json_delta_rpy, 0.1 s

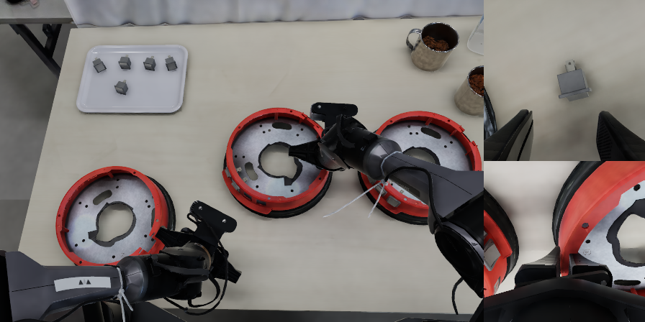R 338 -104 63, 27 -2 -96, 5 100 0, 8. L 147 136 57, 34 5 -94, -43 -88 -20, 45. Camera 0 1 853, 38 8 -92, 6 -100 -7

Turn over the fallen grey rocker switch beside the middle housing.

{"right": {"position": {"x": -0.2, "y": 0.3, "z": -0.2}, "rotation": {"roll": 0.4, "pitch": 0.0, "yaw": 0.0}, "grip": 0.00}, "left": {"position": {"x": -2.3, "y": 1.2, "z": -0.7}, "rotation": {"roll": -2.1, "pitch": 0.1, "yaw": 2.4}, "grip": 0.46}}
